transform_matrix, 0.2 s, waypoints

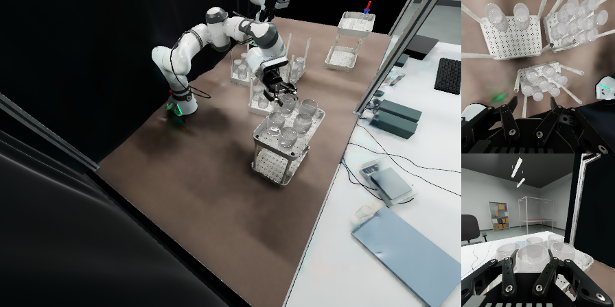R 680 -518 337, 83 -55 -11, -56 -83 0, 68. L 226 123 321, -18 -16 -97, -14 -97 19, 79. Camera 854 -1148 861, -37 44 -82, 83 56 -7
right matrix: 0.096 -0.556 0.826 0.680 -0.059 -0.831 -0.553 -0.518 0.994 0.005 -0.112 0.337; gripper: 0.068
left matrix: 0.974 -0.137 -0.180 0.226 -0.167 -0.972 -0.163 0.123 -0.153 0.189 -0.970 0.321; gripper: 0.079

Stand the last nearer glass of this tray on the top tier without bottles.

right matrix: 0.088 -0.554 0.828 0.679 -0.055 -0.833 -0.551 -0.516 0.995 0.003 -0.104 0.325; gripper: 0.028
left matrix: 0.995 -0.095 -0.006 0.149 -0.095 -0.995 -0.009 0.156 -0.005 0.009 -1.000 0.286
